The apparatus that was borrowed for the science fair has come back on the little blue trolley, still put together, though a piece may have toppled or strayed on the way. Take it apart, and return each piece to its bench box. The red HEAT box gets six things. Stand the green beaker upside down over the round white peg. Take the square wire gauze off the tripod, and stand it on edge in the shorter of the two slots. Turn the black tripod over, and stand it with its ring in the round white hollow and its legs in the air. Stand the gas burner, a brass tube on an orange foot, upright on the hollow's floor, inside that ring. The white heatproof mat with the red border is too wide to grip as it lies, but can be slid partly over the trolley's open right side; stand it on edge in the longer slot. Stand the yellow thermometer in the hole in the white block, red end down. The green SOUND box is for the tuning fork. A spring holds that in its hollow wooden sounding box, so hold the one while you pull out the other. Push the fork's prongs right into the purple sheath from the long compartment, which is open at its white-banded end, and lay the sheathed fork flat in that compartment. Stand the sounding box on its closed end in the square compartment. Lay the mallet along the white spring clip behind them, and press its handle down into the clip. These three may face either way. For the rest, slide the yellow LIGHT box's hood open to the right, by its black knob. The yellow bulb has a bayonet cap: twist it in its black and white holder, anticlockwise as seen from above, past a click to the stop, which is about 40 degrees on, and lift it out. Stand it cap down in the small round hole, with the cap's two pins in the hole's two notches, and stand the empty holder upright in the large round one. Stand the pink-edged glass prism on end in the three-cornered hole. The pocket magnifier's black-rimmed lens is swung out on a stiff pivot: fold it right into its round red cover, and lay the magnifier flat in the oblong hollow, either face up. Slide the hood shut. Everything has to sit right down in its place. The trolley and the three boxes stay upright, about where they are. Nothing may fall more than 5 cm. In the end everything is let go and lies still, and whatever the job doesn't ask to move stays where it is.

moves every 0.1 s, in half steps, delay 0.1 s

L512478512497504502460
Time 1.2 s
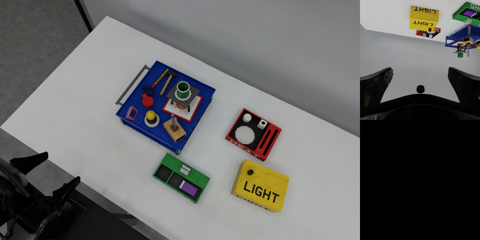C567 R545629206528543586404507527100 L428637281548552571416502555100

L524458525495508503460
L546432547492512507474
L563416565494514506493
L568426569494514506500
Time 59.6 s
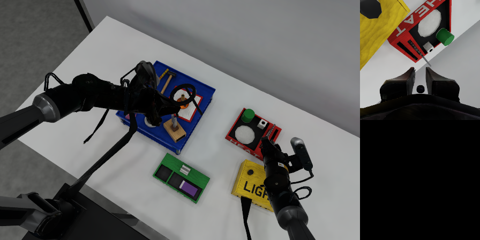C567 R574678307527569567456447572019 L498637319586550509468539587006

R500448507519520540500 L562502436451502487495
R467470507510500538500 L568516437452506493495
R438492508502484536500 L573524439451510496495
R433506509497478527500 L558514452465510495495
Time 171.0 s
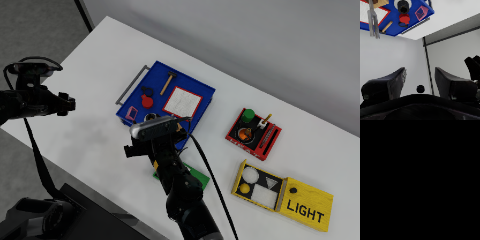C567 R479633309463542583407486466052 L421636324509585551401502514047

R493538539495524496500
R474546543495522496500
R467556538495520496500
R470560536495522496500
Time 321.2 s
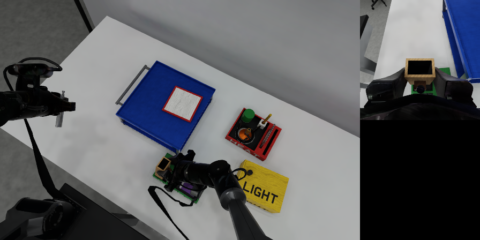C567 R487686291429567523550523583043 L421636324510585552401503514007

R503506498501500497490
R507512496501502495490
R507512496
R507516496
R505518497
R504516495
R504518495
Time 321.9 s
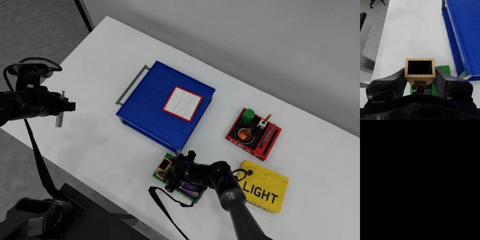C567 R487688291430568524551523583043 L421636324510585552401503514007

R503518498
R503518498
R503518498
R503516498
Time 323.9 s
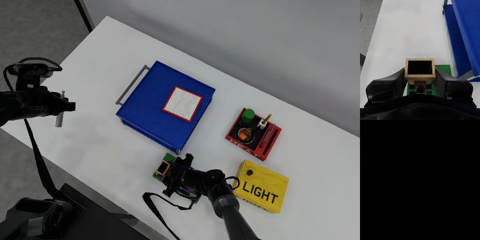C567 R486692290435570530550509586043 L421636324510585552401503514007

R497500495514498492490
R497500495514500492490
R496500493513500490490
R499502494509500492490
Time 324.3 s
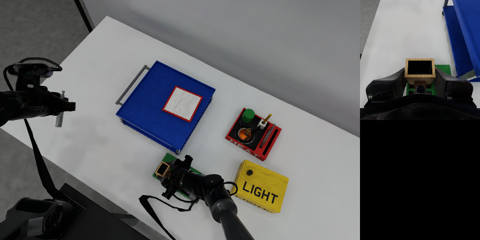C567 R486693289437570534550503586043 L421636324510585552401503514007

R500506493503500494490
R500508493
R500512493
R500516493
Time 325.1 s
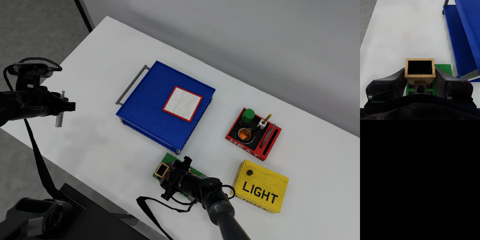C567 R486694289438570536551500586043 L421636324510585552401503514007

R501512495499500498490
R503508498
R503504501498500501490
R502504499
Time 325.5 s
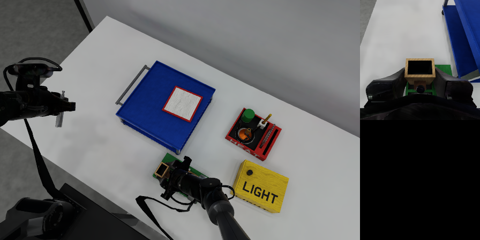C567 R485695289438569537551500586043 L421636324510585552401503514007

R502506499
R502506499
R502506499
R502506499
R502506496
R502506496
R501504497
R501504497
R502504499
R502504499
R501504497
hold
R502504499
R502504499
R502504499
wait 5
R502502499500500500514
R502502499500500500509
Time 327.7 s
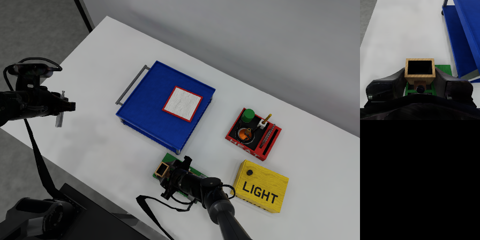C567 R485695290438569537551501586044 L421636324510585552401503514007

R502502499500500500506
R498492501
R497486502
R497488502
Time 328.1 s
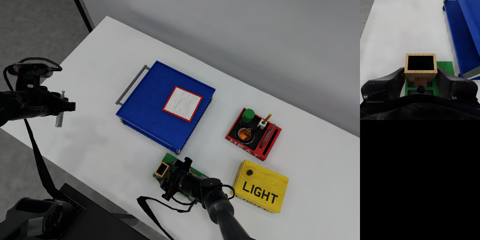C567 R486697289438570536551501586052 L421636324510585552401503514007

R513464490504496500500
R527442479506492499500
R533442476514480492500
R529456478521470485500
R517476485524466481500
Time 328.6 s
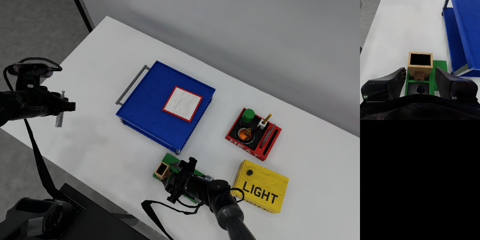C567 R491690287439570536546495589052 L421636324510585552401503514007

R509486492526462480500
R507494496523462480500
R505496497523462480500
R505496497524464481500
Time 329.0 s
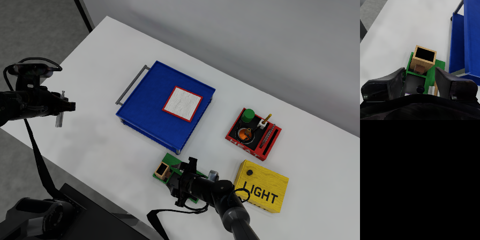C567 R493689285440573532526480594052 L421636324510585552401503514007

R505498497524464481500
R506496499524462481500
R506494499526460480500
R506492499526460480500
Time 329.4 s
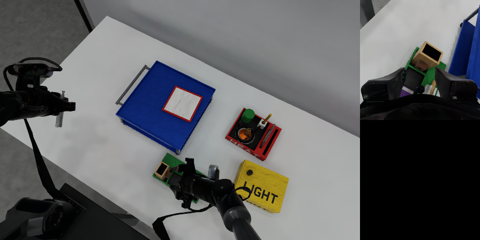C567 R494690283442576529504467594052 L421636324510585552401503514007

R505490501526460480500
R505490501526460480500
R505490501527460482500
R507490500527458482500
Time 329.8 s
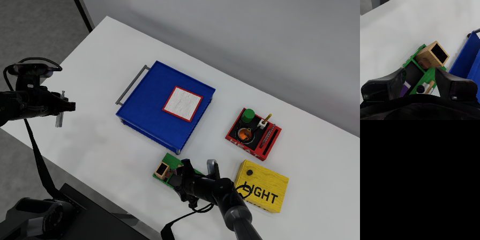C567 R496690282444579526479457588052 L421636324510585552401503514007

R505490501524458481500
R506490499524458481500
R506490499524458481500
R507490500524458481500
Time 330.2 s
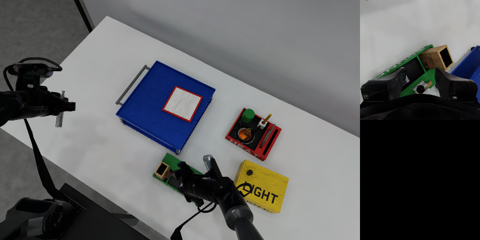C567 R497691281447582523456450575052 L421636324510585552401503514007

R507490500524458481500
R507490500524458481500
R507490500524458481500
R505492501522458482500
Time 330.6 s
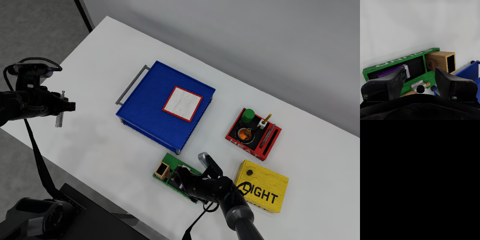C567 R499691280450584520436448556052 L421636324510585552401503514007

R506492503522456482500
R505490501522456482500
R507492500522456482500
R507492500522456482500
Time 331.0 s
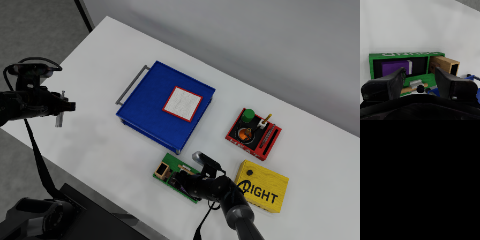C567 R500691279454587518420451534052 L421636324510585552401503514007

R505492501522456482500
R505490501520456483500
R505490501519456482500
R504490502519456482500
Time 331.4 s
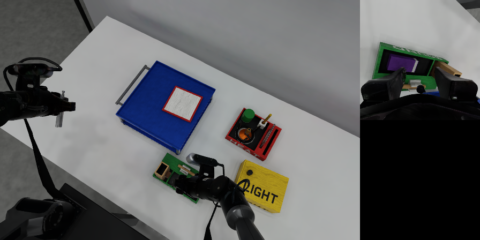C567 R502692278458589516410457509052 L421636324510585552401503514007

R504490502519454482500
R503490501520454483500
R503490501520454483500
R503492501518454483500
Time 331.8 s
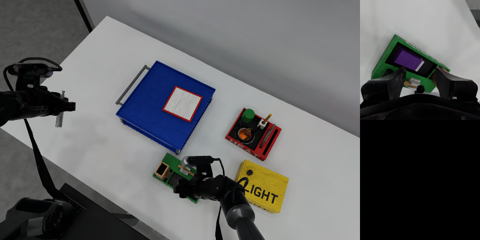C567 R504692277463592515407466484052 L421636324510585552401503514007

R503492501518454483500
R503492501518454483500
R501492502518454483500
R502490503518454483500
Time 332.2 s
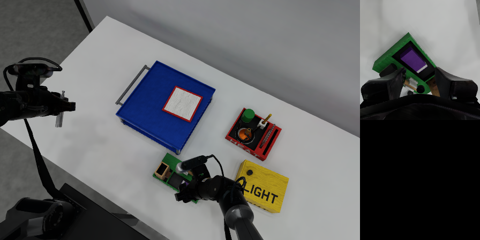C567 R506693276468594514412476459052 L421636324510585552401503514007

R502490503516452484500
R502490503516452484500
R502490503516452484500
R502490503515454482500
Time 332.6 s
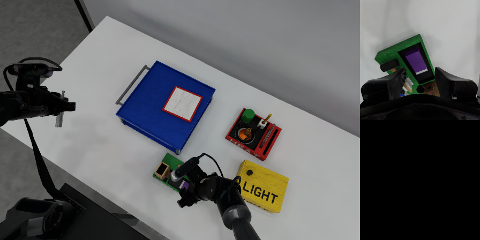C567 R507693275473595513424487436052 L421636324510585552401502514007

R502488503515454482500
R500488504514458485500
R500488504514462487500
R497490506509474492500
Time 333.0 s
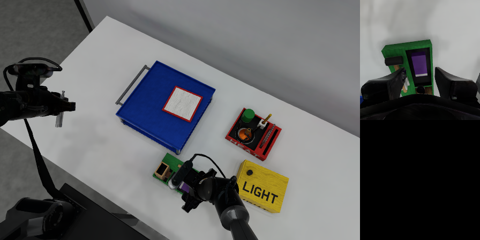C567 R509693274479597513441498420052 L421636324510585552401502514007

R495490507505486497500
R495490507503494498500
R495490507
R495490507
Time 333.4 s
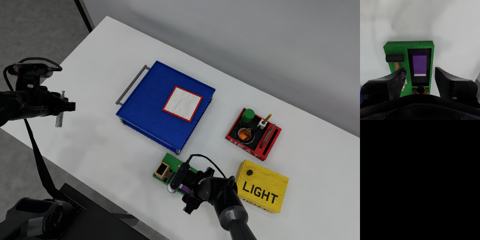C567 R509693274480597513447501415052 L421636324510585552401502514007

R492490507
R494492506
R498494504
R498496501
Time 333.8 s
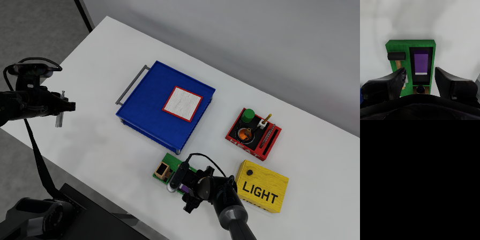C567 R509692275480597514448502415052 L421636324510585552401502514007

hold
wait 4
R496520505
R492534507501502502500
R491544508
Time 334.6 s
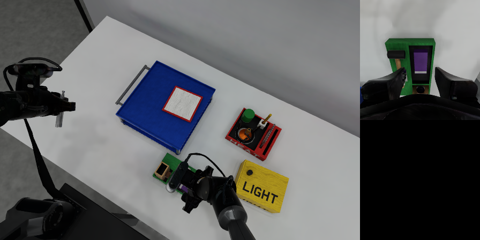C567 R508692275480597514448502415052 L421636324510585552401502514007

R491544508501504502500
R491540505
R493534504
R497532502
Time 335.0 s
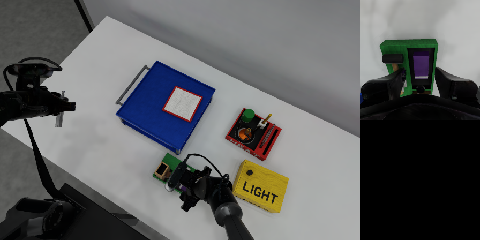C567 R507697276480597515447502415052 L421636324510585552401502514007

R496530500
R497526499
R499516498
R501506495497498499500
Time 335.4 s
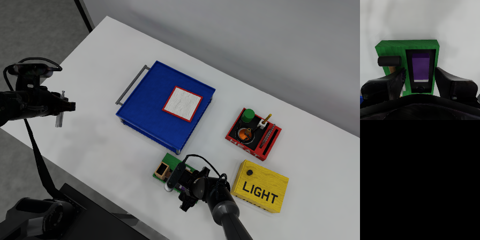C567 R506700276479597515447502415052 L421636324510585552401502514007

R501506495
R501506495
R501506497
R501506497
R501506497
R501506497
R501506497
R499506498
R499504498
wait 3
R500502500500500500460
R502502499500500500460
R502504499500500500463
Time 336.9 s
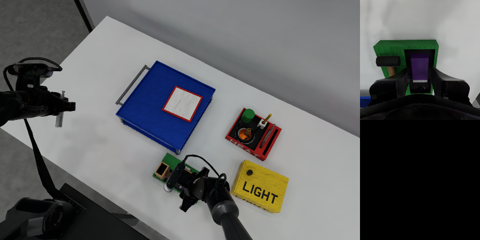C567 R506700276479597514447501415032 L421636324510585552401502514007

R502502499500500500474
R502502499500500500474
R502502499500500500474
hold
hold
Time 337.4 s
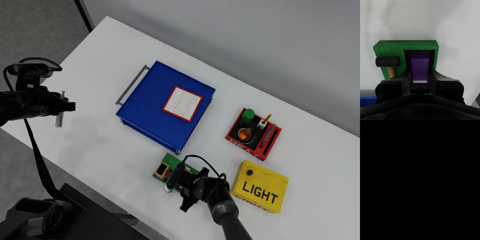C567 R506700276479597514448501415027 L421636324510585552401502514007

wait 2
R506472499498508504490 L524514498502500492494
R513442499493514508490 L546528496505500481494
R512446500495512507490 L541526495504498484494
R510434506495518515490 L552530490503498477494
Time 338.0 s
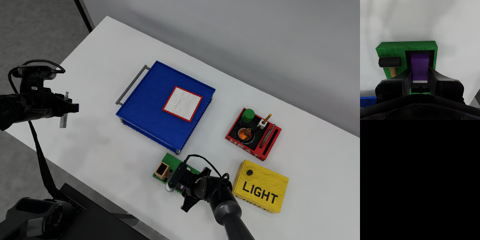C567 R507698275478597513446499416027 L424638324513584553401506515007

R505426513496522521490 L565534488504496472494
R504426514495522524490 L565536488504496472494
R505426516495522526490 L568538486504496467494
R505426516494524529490 L574538485502494464494
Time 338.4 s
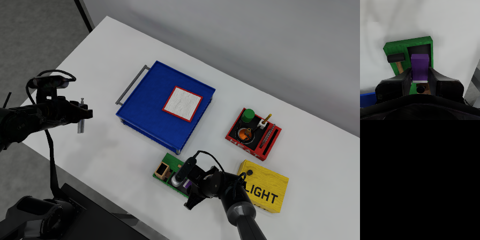C567 R509690276471595511438490422027 L433644322522580556403518514007

R504438514497520523490 L559530486501494469494
R504434514497520527490 L562530483500492468494
R505430516495522531490 L567536480498490464494
R504438514497518527490 L553530483497492471494
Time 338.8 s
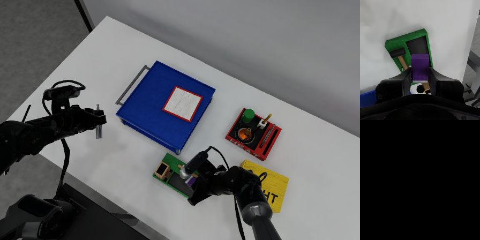C567 R511683277460591511431478431027 L444649320534574558407534512007

R505438516500514523490 L552536479490490471494
R504438514501514525490 L558544473486490471494
R503444512500510521490 L549544474486492476494
R502456511504506514490 L546548468482490478494
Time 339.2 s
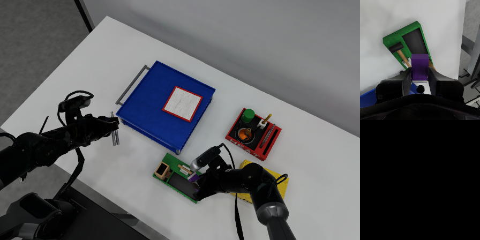C567 R513677278450586512428466440027 L453653316543570557413549507007

R498468508504502507490 L547554461477492481494
R495474507 L539550463478492483494
R496476505 L522512499496490486494
R496476505 L512476532514488485494
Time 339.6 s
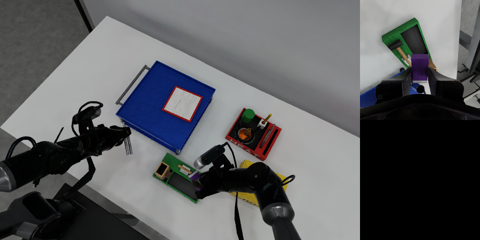C567 R513675279447584513428464441027 L460659311549569553419558499007

R496476505 L507460547522488487494
R497480506 L530488524511486480494
R499486505 L552520498499486475494
R499494503 L549532485493488476494
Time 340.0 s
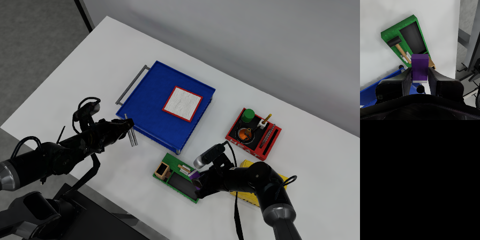C567 R512672279446583514428464440027 L464655316551559562424565500007

L552538481491486477494
L559540482490484476494
L555536484492484479494
L557536483497484479494
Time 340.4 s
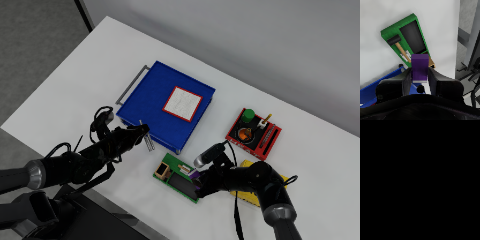C567 R512672280446583514428464440027 L475660314555554564434575493007

L563534482501486478494
L563528482502486480494
L559522482506490483494
L549520481506492487494
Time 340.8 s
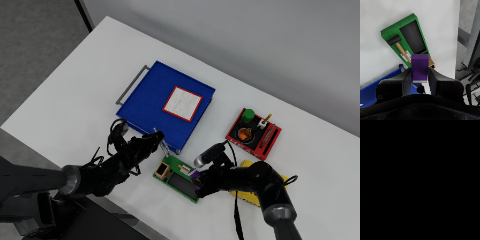C567 R512672280446583514428464440027 L485665310556548568443582489007

L538518482506492490494
L532516484504494491494
L524514486503496494494
L513510490
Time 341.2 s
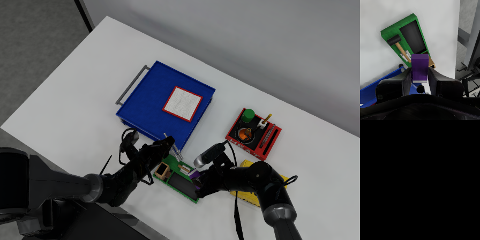C567 R512672280446583514428464440027 L493668308557542571449585490007

L509510492503498498494
L508510491
L510512489503498498494
L510512489
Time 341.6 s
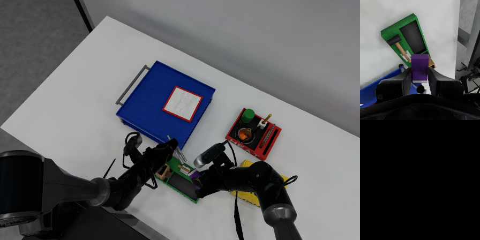C567 R512672280446583514428464440027 L495669306557540571450586491007

L510510489
L508510491502498499494
L503508494
L500508496
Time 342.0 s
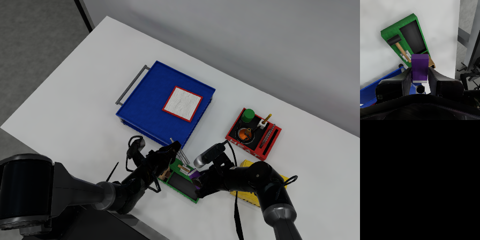C567 R512672280446583514428464440027 L497669305557539572451587492007

L499506498
L499506498
L497506499
L497506499
L497506499
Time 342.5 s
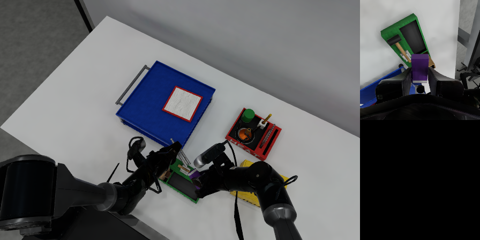C567 R512672280446583514428464440027 L497670304557539572452587492007

L497504499
hold
hold
hold
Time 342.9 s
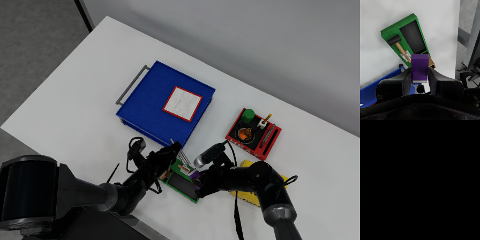C567 R512672280446583514428464440027 L497670304557539573452587492007

L501504495501500497494
L503506489501500495494
L505506485500498493494
L503504489499498494494
L500502493
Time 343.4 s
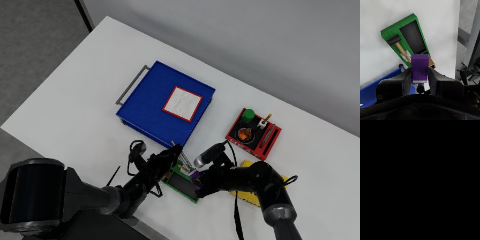C567 R512672280446583514428464440027 L498671303558537573454588492007

L502502496
L504502495
L504502495
L504498495
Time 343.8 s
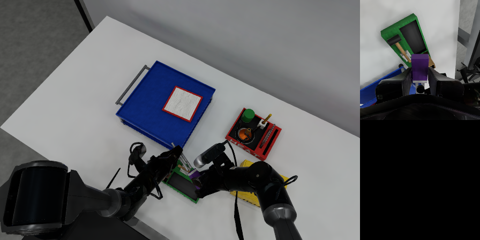C567 R512672280446583514428464440027 L498671302558537573455589491007

L503498498
L504496500
L504496500
L504496500
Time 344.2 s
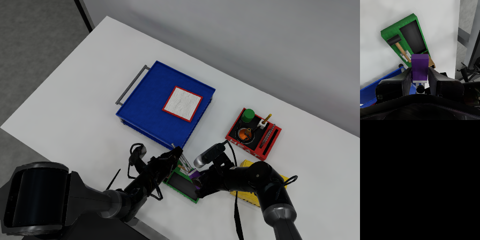C567 R512672280446583514428464440027 L498672301558537573455589491007

L503498501
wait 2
L502500499
L501502497
L502502496
L502502496
